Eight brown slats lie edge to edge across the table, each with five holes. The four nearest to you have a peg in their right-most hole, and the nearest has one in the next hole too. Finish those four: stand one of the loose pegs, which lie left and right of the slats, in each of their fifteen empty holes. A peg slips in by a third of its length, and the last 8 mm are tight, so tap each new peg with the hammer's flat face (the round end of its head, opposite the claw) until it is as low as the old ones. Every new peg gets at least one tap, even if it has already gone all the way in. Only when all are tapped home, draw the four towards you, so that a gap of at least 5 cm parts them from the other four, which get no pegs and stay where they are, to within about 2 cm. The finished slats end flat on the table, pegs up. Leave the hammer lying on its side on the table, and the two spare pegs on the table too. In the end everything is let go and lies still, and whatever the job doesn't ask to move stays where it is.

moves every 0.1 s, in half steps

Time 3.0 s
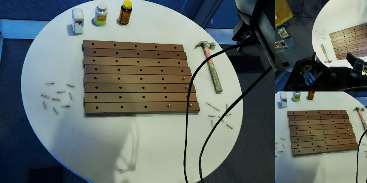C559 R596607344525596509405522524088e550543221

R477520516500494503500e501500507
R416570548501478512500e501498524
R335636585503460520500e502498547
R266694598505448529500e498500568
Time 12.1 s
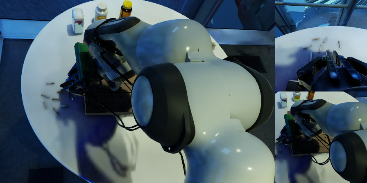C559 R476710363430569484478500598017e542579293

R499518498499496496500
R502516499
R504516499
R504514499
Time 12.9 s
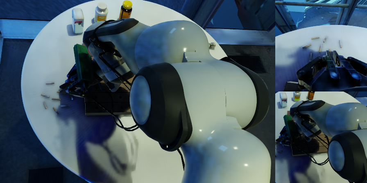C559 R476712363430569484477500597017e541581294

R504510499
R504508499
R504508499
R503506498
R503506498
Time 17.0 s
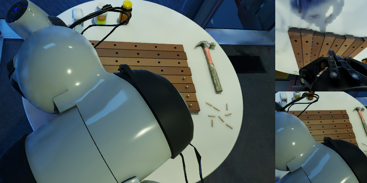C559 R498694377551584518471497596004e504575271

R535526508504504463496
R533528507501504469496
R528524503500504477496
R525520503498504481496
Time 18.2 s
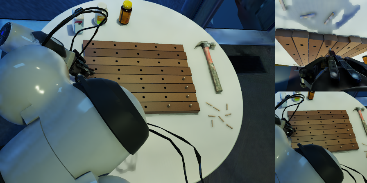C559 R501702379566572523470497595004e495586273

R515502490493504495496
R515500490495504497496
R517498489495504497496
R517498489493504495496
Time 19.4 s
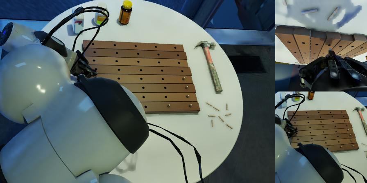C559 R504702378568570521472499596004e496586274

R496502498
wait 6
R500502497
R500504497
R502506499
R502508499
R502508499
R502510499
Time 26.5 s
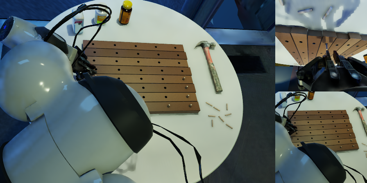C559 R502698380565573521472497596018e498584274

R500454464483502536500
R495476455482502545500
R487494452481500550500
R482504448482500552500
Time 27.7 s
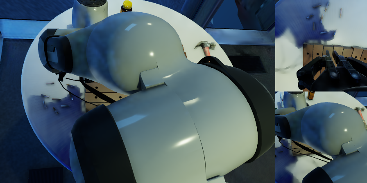C559 R496694366498600498479502598018e524562272

R483498452492500552500
R483500452492500552500
R484500454493502549500
R485504456493502549500
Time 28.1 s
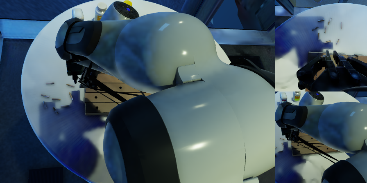C559 R493694361471595493481501598018e532560273

R485506456493502549500
R484518454493500549500
R484528451490500549500
R484542457491500543500
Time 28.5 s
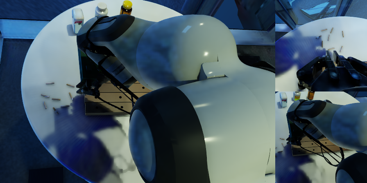C559 R491696355448585491483499599018e538560275

R484552464491500537500
R486550473492500529500
R485546478493500523500
R486538483495500519500
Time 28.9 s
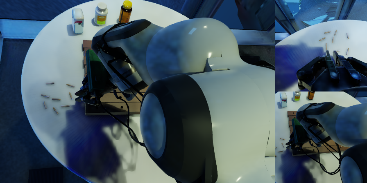C559 R490702352437577490484500599018e542564279

R486532488496500518500
R488526491497498515500
R489524493497498512500
R490524497496500511500
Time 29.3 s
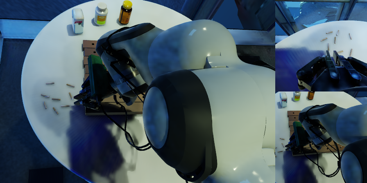C559 R490705350433574489484499599018e543566282

R490524497496500511500
R490522497497500510500
R492520499498500507500
R494516499498500507500
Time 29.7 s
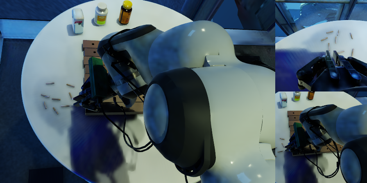C559 R489707350432572489484500599018e543567283

R493512501497500505500
R494510499
R494508499
R493508498
R494508499
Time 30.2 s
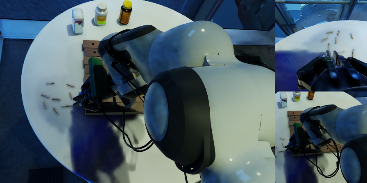C559 R489708350431571488484500599018e544568284

R497508500
R498504501
hold
hold
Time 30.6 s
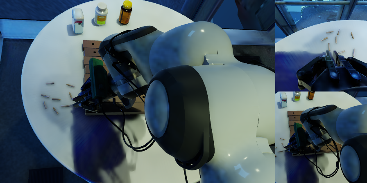C559 R488709350430570488484501599018e544569285

hold
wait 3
R486500496
R472502494
R472504494
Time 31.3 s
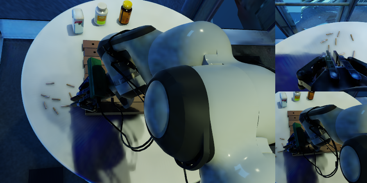C559 R486708350429570488484501599018e544569285

R473510495
R478516497
R482520499
R486524501
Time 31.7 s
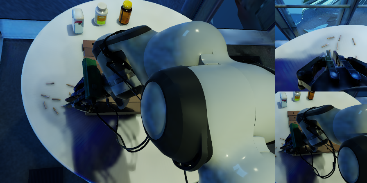C559 R482708348428568487483501599018e543569286

R489528506503502495500
R495528507503502495500
R499528508503502495500
R502526509502502493500
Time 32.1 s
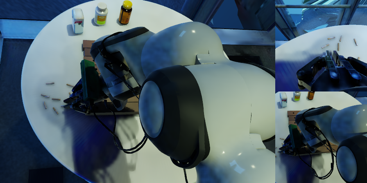C559 R481710348428568487483501599018e543571287

R502524509502502493500
R502522509502500493500
R502520509504500492500
R502520506504500492500
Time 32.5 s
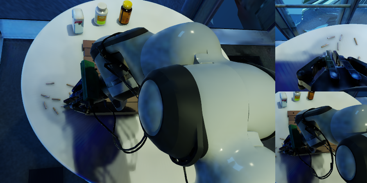C559 R481711348428568487483501599018e543571287

R502520506504500492500
R502518506502500493500
R502518506502502493500
R504516505502502493500
R504516505502502493500
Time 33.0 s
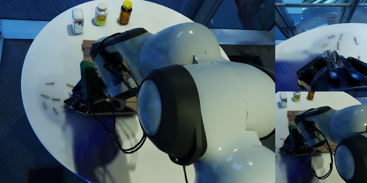C559 R481712349429569487483501599018e542572288

R501512504503500495500
R500508503
R500504503
hold
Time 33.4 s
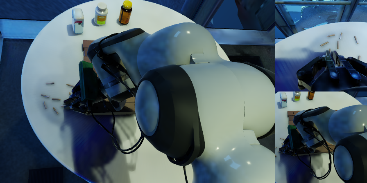C559 R481713349430570488483500599018e542572288

R503504500
R503504500
R503504500
R503504500
R503504500
R503504500
R502504499
R502504499
R502502499500500500482
R502502499500500500482
R503498498500500500484
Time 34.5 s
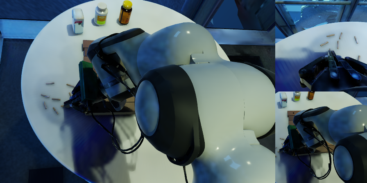C559 R481713349430570488483500599005e542572288

R503498498500500500494
R503498498
R503498498
R503476498
R503454498
R504426499499500493496
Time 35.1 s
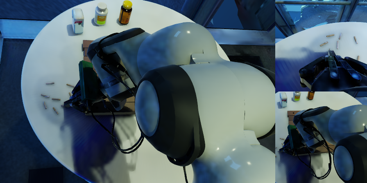C559 R481712350430570489483499599004e541571287

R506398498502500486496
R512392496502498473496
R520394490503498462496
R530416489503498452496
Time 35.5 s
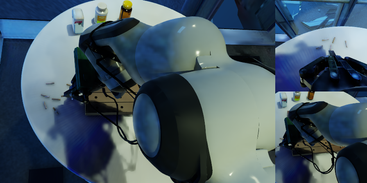C559 R481700353439578490482498598004e539564280

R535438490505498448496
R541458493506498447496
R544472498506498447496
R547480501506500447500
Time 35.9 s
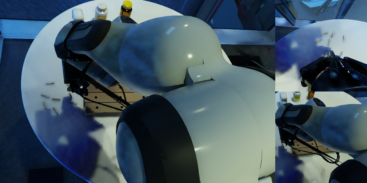C559 R485695355462592493478498598000e534559272

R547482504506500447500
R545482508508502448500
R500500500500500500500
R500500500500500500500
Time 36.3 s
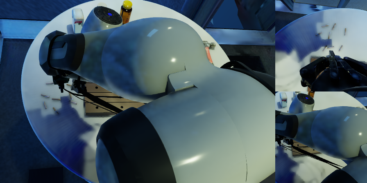C559 R487695356478597496477499597000e530559270

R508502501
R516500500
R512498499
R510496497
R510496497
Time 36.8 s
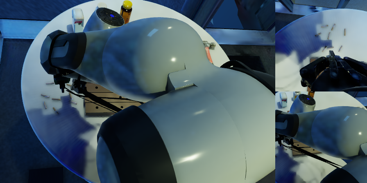C559 R487695356477597496477498597000e530559270

R510494497499500498518
R509490498499500498518
R509490495497504502515
R506488495496508508506
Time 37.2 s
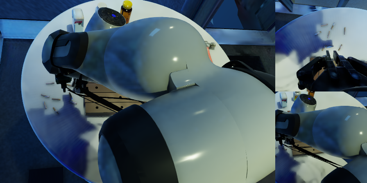C559 R488695357477597496478498598018e530559270

R505488491495518517500
R504488486494526525500
R510490480494530531500
R514488476496534534500
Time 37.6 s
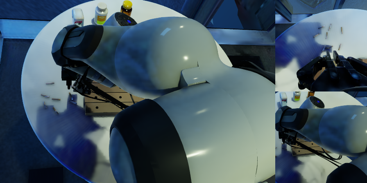C559 R489695357465594497491500600017e533559271

R516488472497536535500
R515486470500536536500
R515490470502536534500
R515496470503536533500
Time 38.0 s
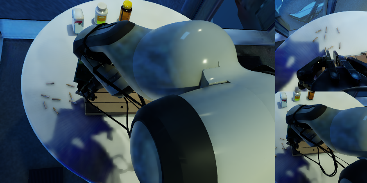C559 R492696355448585505510500600017e538558271

R515506470505534529500
R515514473505530526500
R511522476505526522500
R508524481505522519500
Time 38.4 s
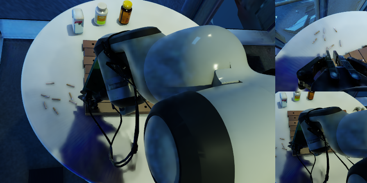C559 R494699352439577516525500597017e541558272

R504520486503516513500
R500522490501512512500
R498518494501510512500
R495518494501510512500
